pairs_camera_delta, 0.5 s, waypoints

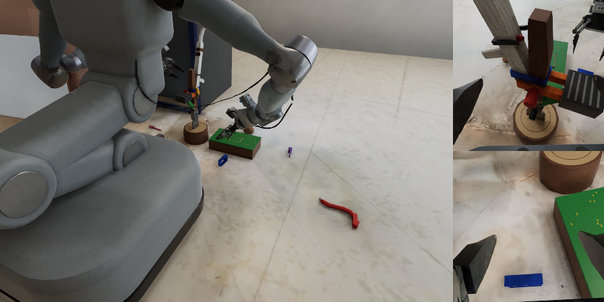R -22 -71 1228, -63 35 69, 56 -42 72, 81. L -220 -367 1284, 84 51 17, -15 53 -84, 101. Camera 755, 0 -83 -56

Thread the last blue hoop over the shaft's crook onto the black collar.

R: position x=+22 y=+82 z=-3 rotation rx=-7.5 ry=+7.6 rz=-14.0 grip=+1 | L: grip=+1
